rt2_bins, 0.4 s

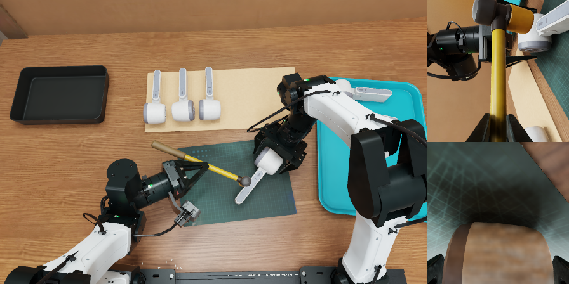R 299 -97 40, -34 35 -87, -63 -77 -7, 81. L 252 76 136, 43 -88 -21, -10 18 -98, 13. Camera 65 39 801, 35 2 -94, -1 -100 -2

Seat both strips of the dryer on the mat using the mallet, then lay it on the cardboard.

0 128 128 128 128 127 128 30 126 124 127 128 128 124 255
